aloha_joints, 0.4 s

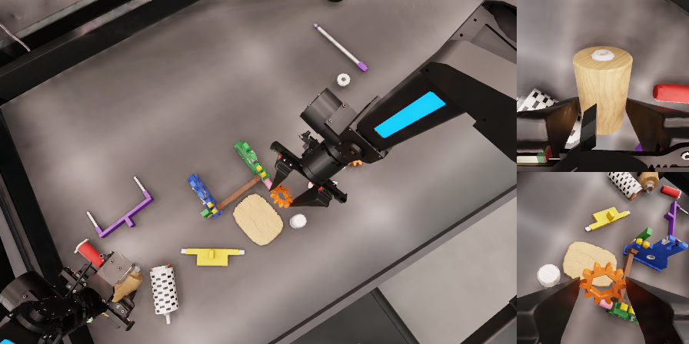R joints 11 150 66 6 -45 79, 337 -60 134, 0 71 -71, 89 32 32, 50. L joints 16 163 91 -18 15 89, 389 320 37, 5 -26 -96, 95 30 -4, 56. Camera 298 22 767, 16 -11 -98, -58 -81 -1
[0.278, 2.850, 1.590, -0.311, 0.264, 1.554, 0.66, 0.184, 2.617, 1.144, 0.113, -0.777, 1.375, 0.59]

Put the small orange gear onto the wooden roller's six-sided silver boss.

[0.207, 2.672, 1.423, -0.219, 0.354, 1.478, 0.18, 0.283, 2.630, 1.162, 0.191, -0.744, 1.498, 0.09]
